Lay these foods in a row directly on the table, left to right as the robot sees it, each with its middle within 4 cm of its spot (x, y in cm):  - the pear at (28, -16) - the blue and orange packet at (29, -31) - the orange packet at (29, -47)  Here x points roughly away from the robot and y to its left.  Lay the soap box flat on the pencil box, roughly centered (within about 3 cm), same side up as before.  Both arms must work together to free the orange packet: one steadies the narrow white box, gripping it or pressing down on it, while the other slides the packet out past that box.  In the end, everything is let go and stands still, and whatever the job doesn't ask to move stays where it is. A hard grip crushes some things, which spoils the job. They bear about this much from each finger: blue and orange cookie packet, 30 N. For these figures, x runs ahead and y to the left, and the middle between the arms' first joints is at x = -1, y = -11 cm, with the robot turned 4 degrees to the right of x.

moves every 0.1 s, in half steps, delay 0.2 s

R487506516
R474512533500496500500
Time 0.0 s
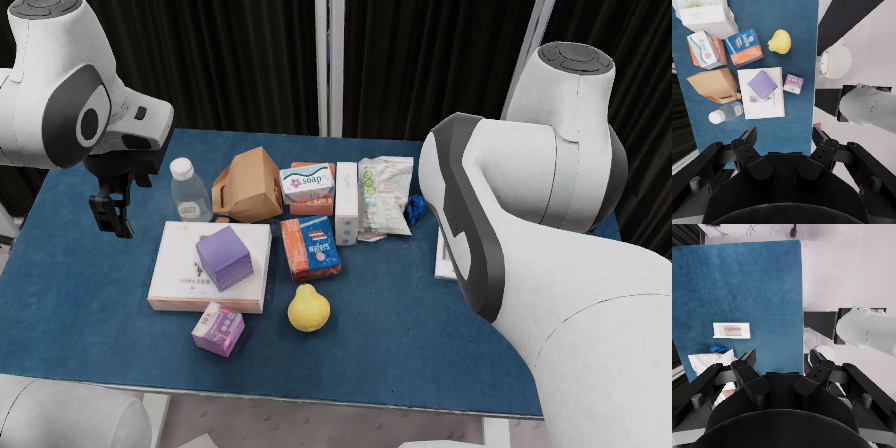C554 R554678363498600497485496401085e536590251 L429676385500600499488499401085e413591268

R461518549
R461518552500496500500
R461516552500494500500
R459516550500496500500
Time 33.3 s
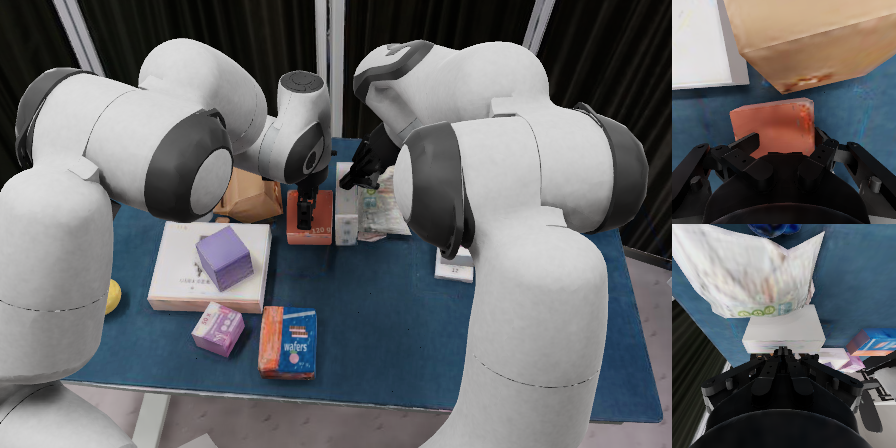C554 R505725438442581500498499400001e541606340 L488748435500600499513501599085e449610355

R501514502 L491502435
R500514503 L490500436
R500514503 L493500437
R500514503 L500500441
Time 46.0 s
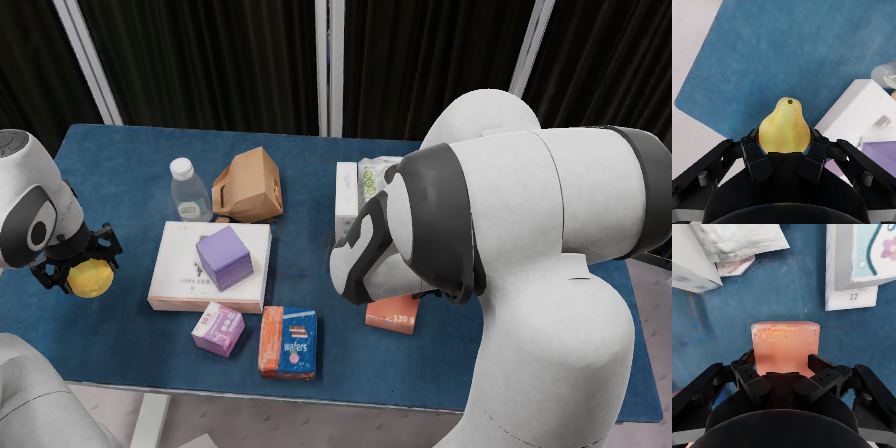C554 R528748388500600500596500473085e538593323 L393724390501600500584499554067e393587304

R560500460500496500500 L507510500
R559500462 L501502504
R560498460501496502500
R560498460501494502500
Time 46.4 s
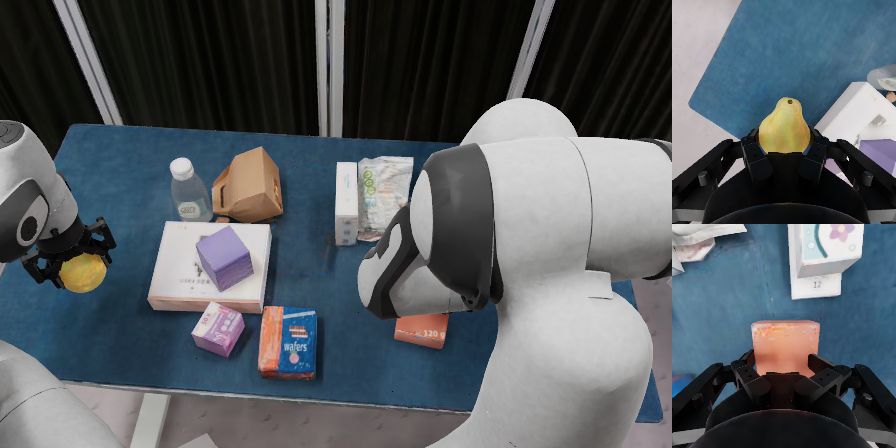C554 R541748380501600500597499475085e542591319 L393725389500600500584500554067e392587299

R559498459498494501500
R556500461498492501500
R557500463500492500500
R559500459500492500500
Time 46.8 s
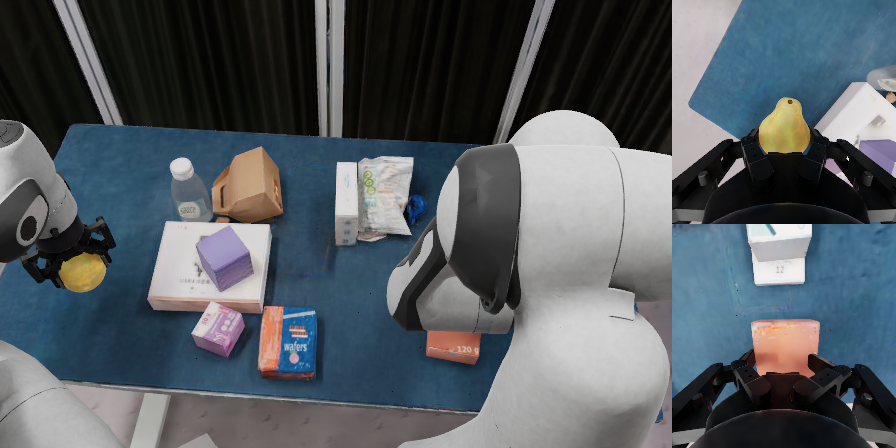C554 R554748372500600500598500480085e547590315 L393725389500600500584500554067e392587299

R557498460500492500500
R559498462500492500500
R560498460500492500500
R551500464500492500500
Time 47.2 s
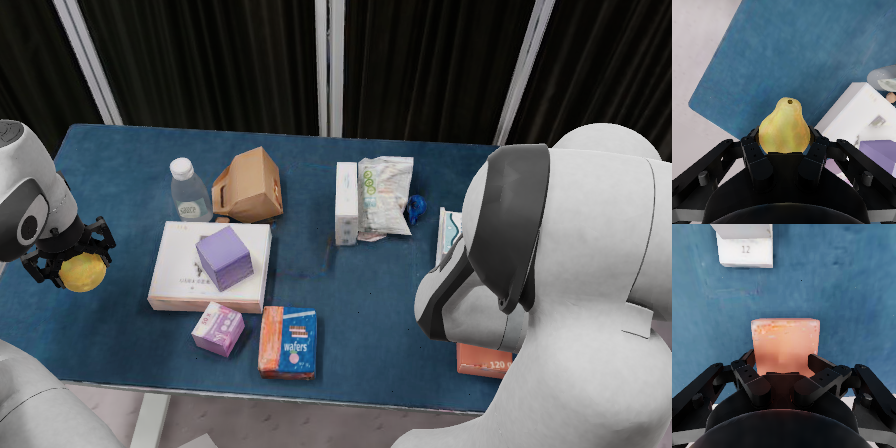C554 R566748364500600500599500486085e551589312 L393725389500600500584500554067e392587300

R541500471500494500500 Le489504495
R520500486 Le489504495
R505498494
R497476500
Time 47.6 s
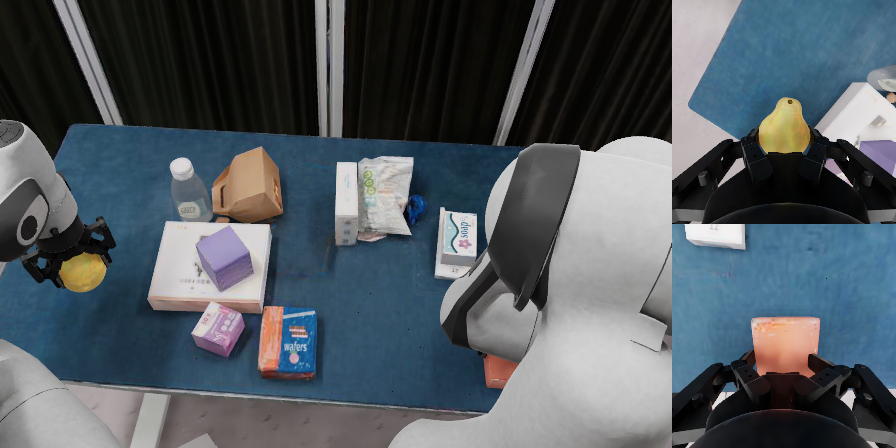C554 R575748359500600500600500490085e553588309 L393725389500600500584500554067e391588300

R499454498
R485438503
R471440508
R448460517
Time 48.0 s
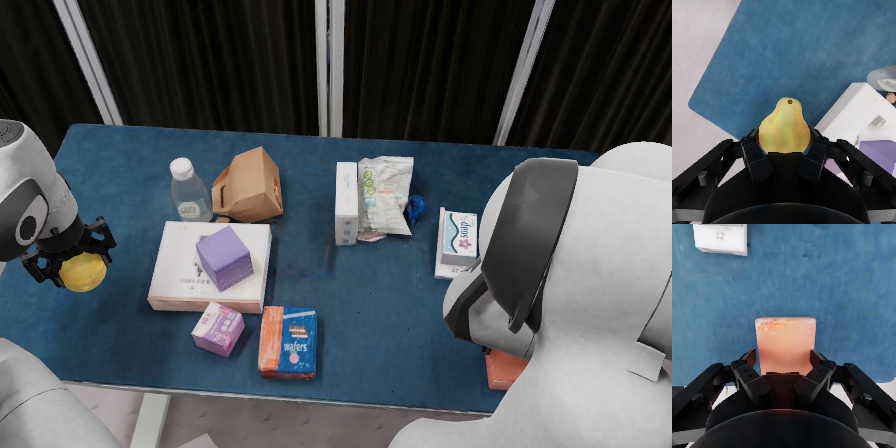C554 R574740359501600500600499490085e549586302 L393725389500600500584500554067e391588299

R438472519
R431486516498498501494
R433490515498496501494
R434494514500498500491
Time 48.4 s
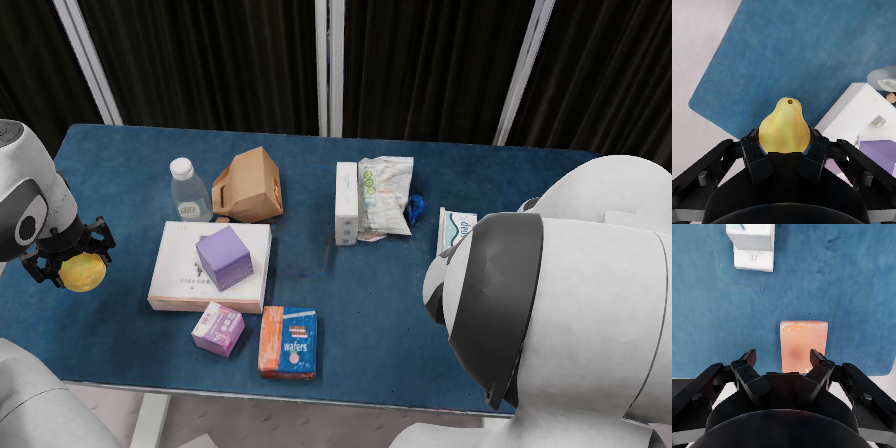C554 R562734363500600500600500492083e543584293 L393725389500600500584500554067e390588299

R433496515501500502495
R431496514501498502493
R430496512
R431496509500500500495
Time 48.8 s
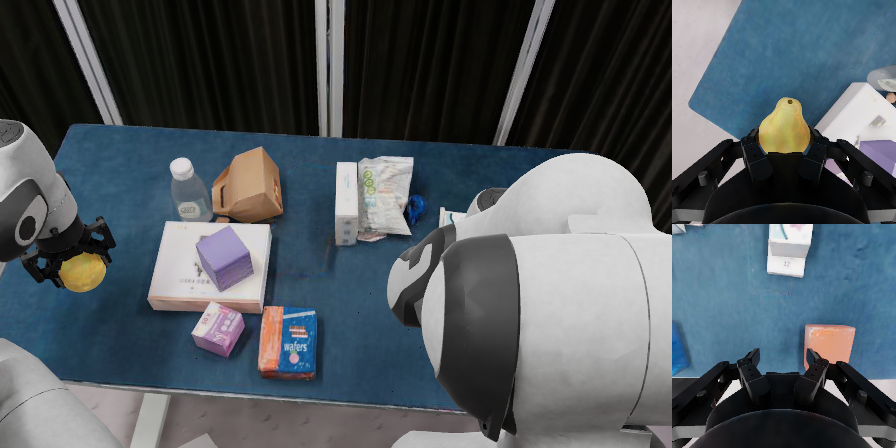C554 R548733366500600500600500494073e540583292 L393725389500600500584500554067e390588299

R431498509498498501500
R431498509498498501495 Le489504495
R431500509 Le489504495
R430500505500500500495
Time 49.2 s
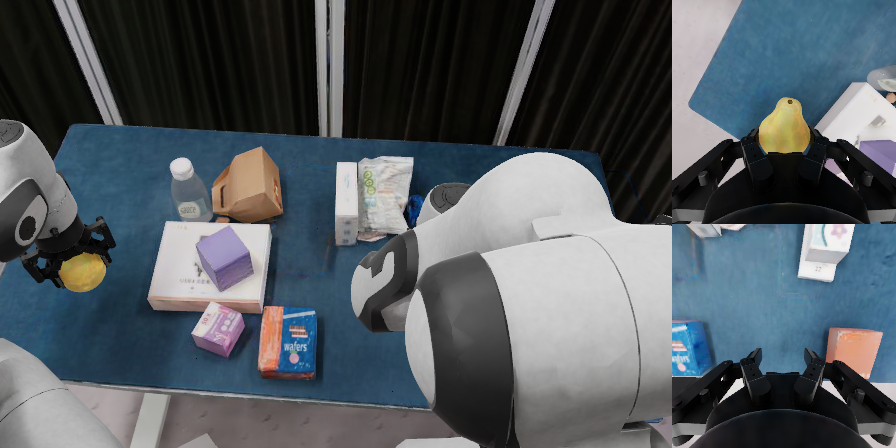C554 R534732368500600500600500495068e537584293 L393725389500600500584500554067e390588299

R431500502
R431500499
R430500500
R430502498
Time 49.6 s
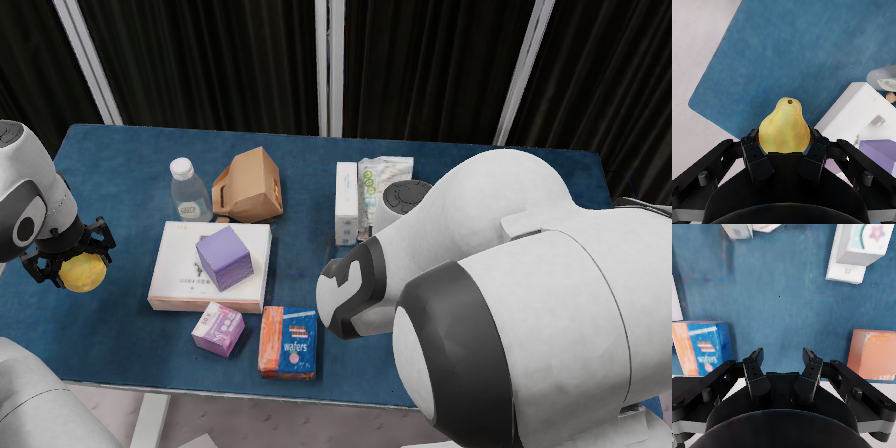C554 R519732369500600501600500496063e535584294 L393725389500600500584500554067e389588298

R433502498
R433502495
R431500495
R429500493
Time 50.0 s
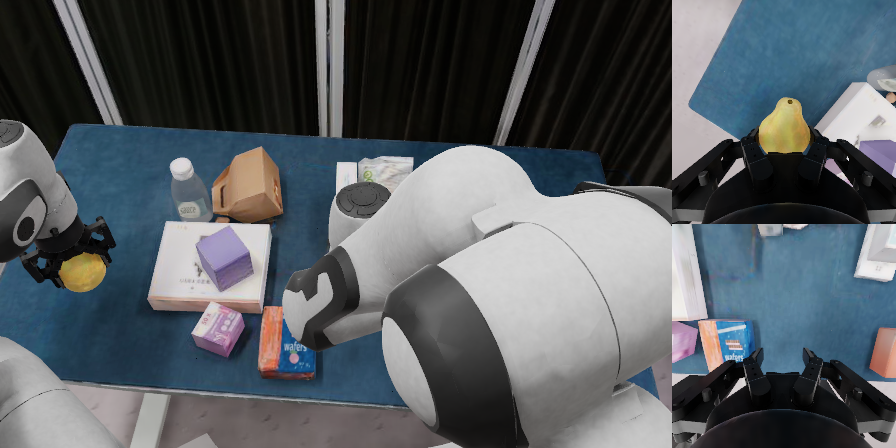C554 R505733369500600501600500496063e533585297 L393725389500600500584500554067e389588299

R432502494
R435504494
R435506494
R461504496 Le489504495
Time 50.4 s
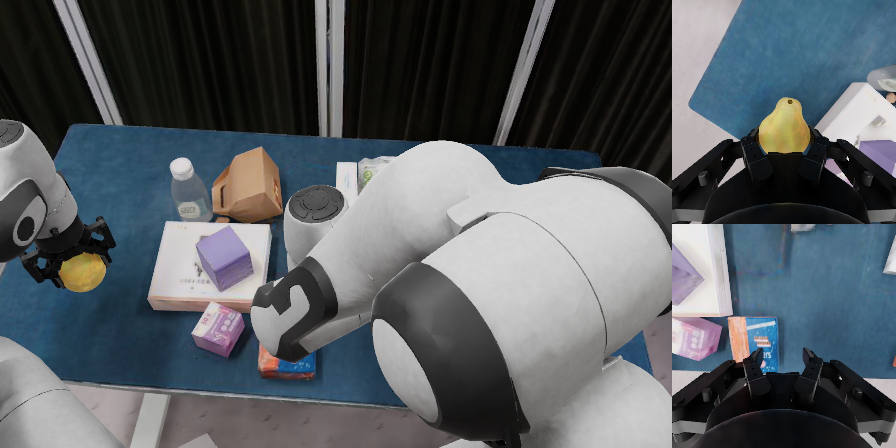C554 R490733367500600501600500496063e531586301 L393725389500600500584500554067e389589299

R469508497 Le489504495
R469510497
R458512495
R472508498
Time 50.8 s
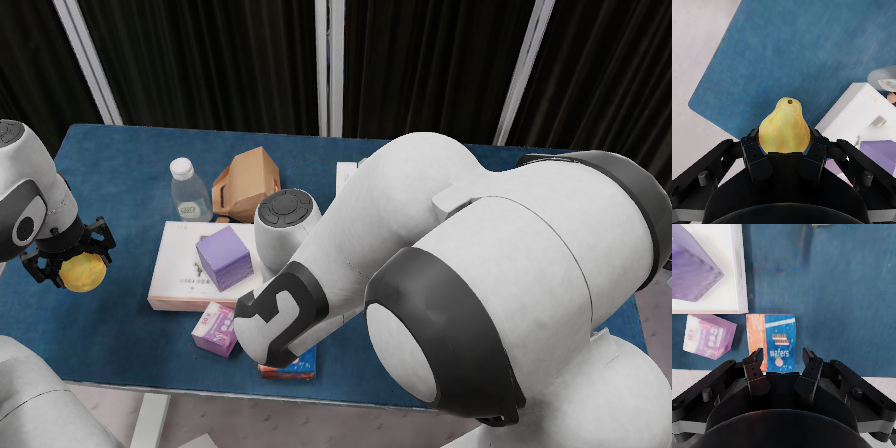C554 R482735366500600501600500495063e530587305 L393725389500600500584500554067e388589299

R486508500
R486510500
R482512498
R486508500
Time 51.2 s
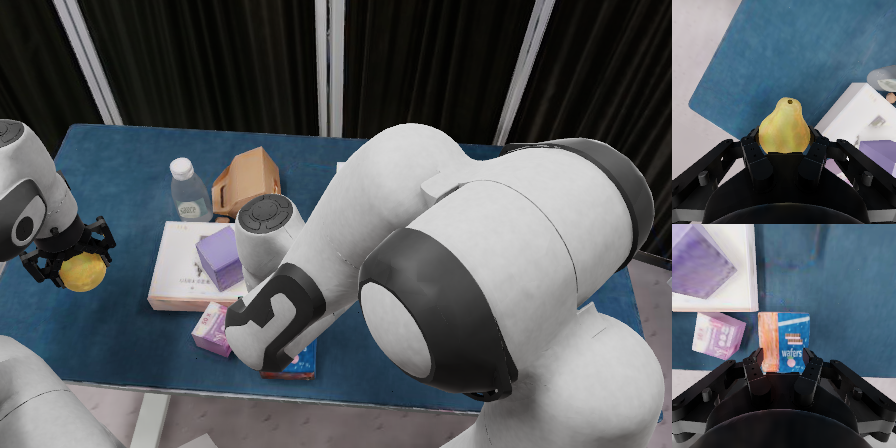C554 R477737366500600500600500495063e529588309 L393725389500600500584500554067e388589298

R488506501
R488508501
R487508499
R491506501
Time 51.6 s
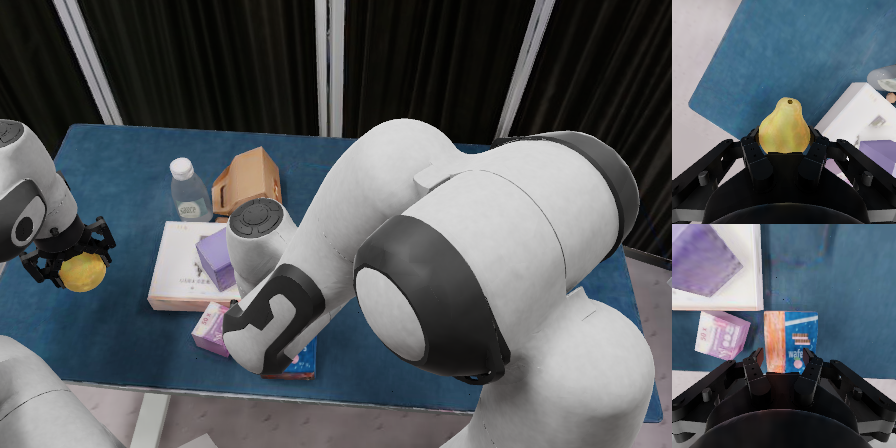C554 R474738366500600500600500495063e528589312 L393725389500600500584500554067e388589298

R496502501 Le489504495
Le489504495
hold
hold
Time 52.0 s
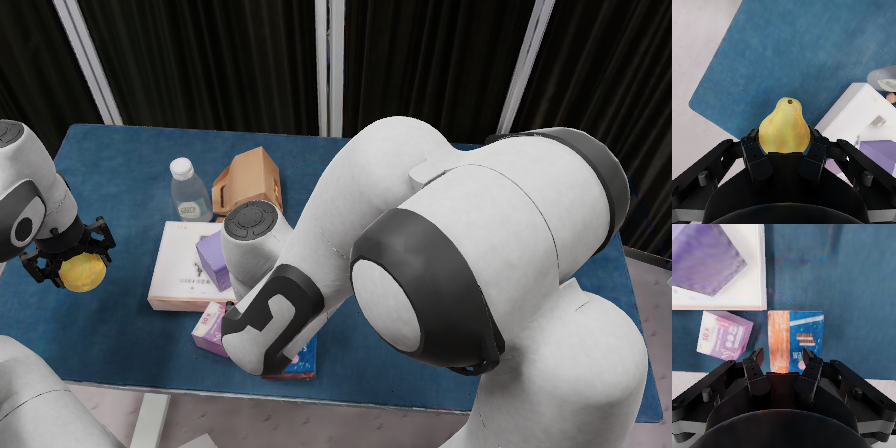C554 R473739366500600500600500495063e527590314 L393725389500600500584500554067e387589298

hold
hold
hold
hold
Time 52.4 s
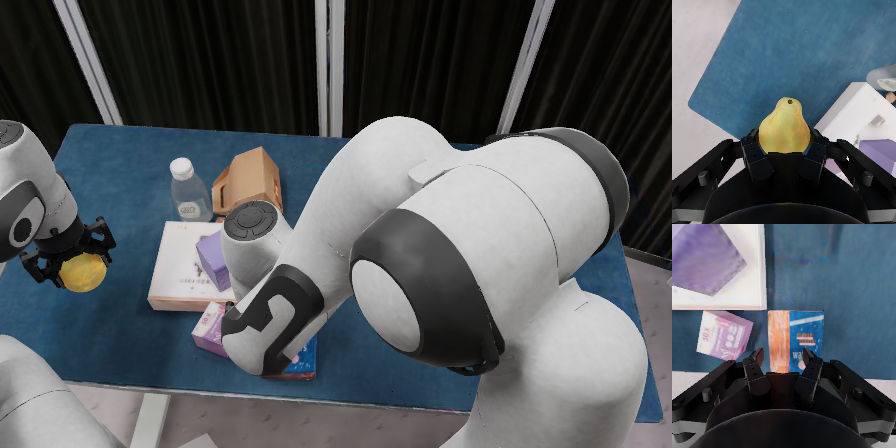C554 R473739366500600500600500495063e527591315 L393725389500600500584500554067e386590297

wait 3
R499508506
R497516510
R500520507
R502516503
R507512500500498500510
R509512499500498500510
